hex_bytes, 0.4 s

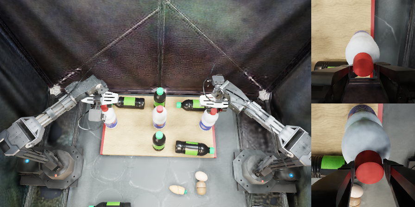R 258 1013 429, 2 100 0, 100 -2 -2, 30. L -229 1010 451, -2 100 -2, -100 -2 4, 30. Camera 1238, 0 91 42, 100 0 0

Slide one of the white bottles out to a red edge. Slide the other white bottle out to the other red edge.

8057FD7FB800800800FFF7FA7F37FD800800800FFF
